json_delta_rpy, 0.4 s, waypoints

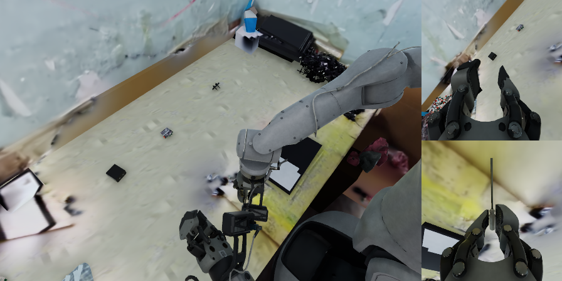R 336 176 26, -8 12 -99, 83 56 0, 10. L 364 372 215, 95 -29 -14, -30 -69 -66, 27. Camera 221 476 754, 39 -43 -81, -75 -66 0

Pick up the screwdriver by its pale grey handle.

{"right": {"position": {"x": 21.2, "y": -19.2, "z": 18.0}, "rotation": {"roll": 3.7, "pitch": 5.3, "yaw": -13.5}, "grip": 0.00}, "left": {"position": {"x": 0.0, "y": 0.0, "z": -0.1}, "rotation": {"roll": -0.1, "pitch": 0.1, "yaw": 0.1}, "grip": 0.21}}
